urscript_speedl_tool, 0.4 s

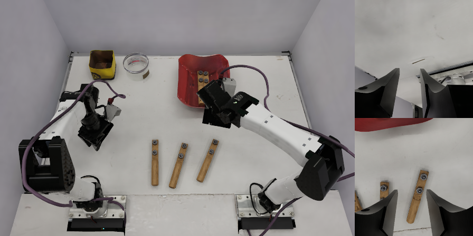R 135 798 433, 3 84 54, 99 6 -16, 45. L -315 875 374, -1 100 -1, 86 0 -50, 34. Camera 978, 0 87 49, 100 0 0

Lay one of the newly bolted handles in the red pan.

speedl(in_tool([-0.140, -0.018, -0.013, -0.10, -0.01, 0.13]), a=5) # right
rq_move(127) # right
speedl(in_tool([0.000, 0.000, 0.000, 0.00, 0.00, 0.00]), a=5) # left
rq_move(157) # left
